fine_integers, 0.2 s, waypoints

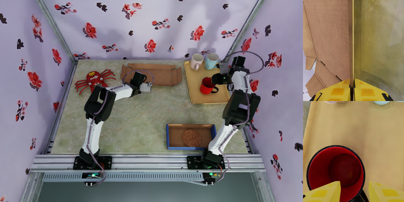R 469 -416 126, 52 16 -84, 18 -98 -7, 31. L 504 87 27, 71 1 -71, -71 3 -71, 2. Camera -174 2 949, 51 -1 -86, -1 -100 1
46869,-41607,12635,-28908,-2326,-8381,3113,50362,8737,2710,-17273,17820,-7098,232

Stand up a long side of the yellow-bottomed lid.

46985,-42647,15080,-29323,-2767,-8969,3228,50218,8294,2968,-17368,18062,-7214,0
